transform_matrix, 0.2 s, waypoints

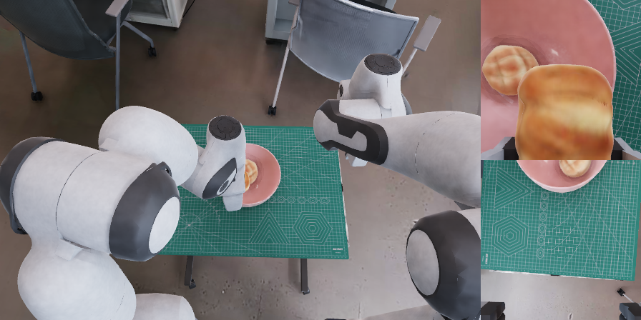R 476 -205 271, 0 0 -100, 100 10 0, 77. L 395 92 153, 1 0 -100, -98 -20 -1, 49. Camera -40 42 1120, 46 2 -89, 5 -100 0
right matrix: -0.096 0.995 -0.002 0.476 0.995 0.096 0.002 -0.205 0.002 -0.002 -1.000 0.271; gripper: 0.077
left matrix: 0.199 -0.980 0.009 0.395 -0.980 -0.199 -0.003 0.092 0.004 -0.008 -1.000 0.153; gripper: 0.049

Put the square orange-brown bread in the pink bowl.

right matrix: -0.090 0.996 -0.003 0.476 0.996 0.090 0.002 -0.205 0.002 -0.002 -1.000 0.271; gripper: 0.078
left matrix: 0.201 -0.980 -0.002 0.410 -0.980 -0.201 0.001 0.065 -0.002 0.002 -1.000 0.150; gripper: 0.045
